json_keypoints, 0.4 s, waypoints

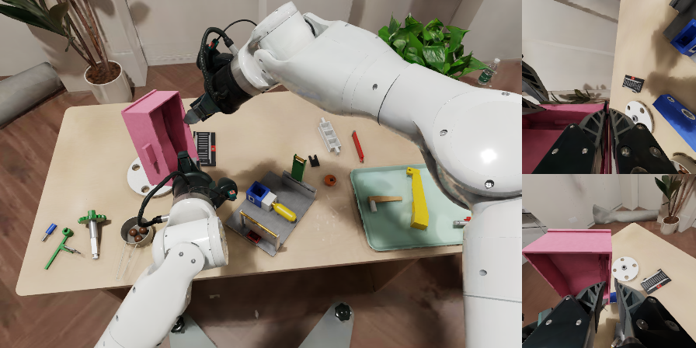R 541 128 307, 7 72 -69, 85 -40 -33, 14. L 495 144 217, 90 12 -43, -41 -13 -90, 3. Camera 83 16 816, 53 -2 -85, -5 -100 0
{"right": {"points": [532.7, 41.7, 390.0, 526.2, 134.8, 312.7, 555.0, 121.4, 301.5]}, "left": {"points": [387.4, 129.8, 268.6, 490.3, 142.2, 207.0, 499.7, 145.3, 227.7]}}

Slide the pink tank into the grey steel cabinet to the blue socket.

{"right": {"points": [533.9, 60.7, 370.0, 527.6, 153.7, 292.7, 555.5, 140.6, 281.7]}, "left": {"points": [387.5, 129.8, 268.7, 490.9, 142.4, 208.3, 499.1, 145.1, 226.3]}}
